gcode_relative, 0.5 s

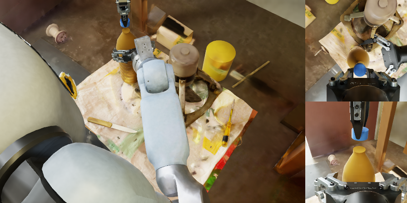R 487 197 213, 44 76 -47, 87 -49 1, 103. L 490 206 315, -1 0 -100, -70 -71 1, 30. Camera 10 -300 959, 40 33 -86, 63 -77 0

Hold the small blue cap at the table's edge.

T1 G91 G1 X-34.6 Y-65.5 Z40.2 A7.0 B9.9 C-3.2 S96.6
T2 G91 G1 X-3.2 Y-7.3 Z17.8 A-4.8 B-1.4 C-1.2 S22.8
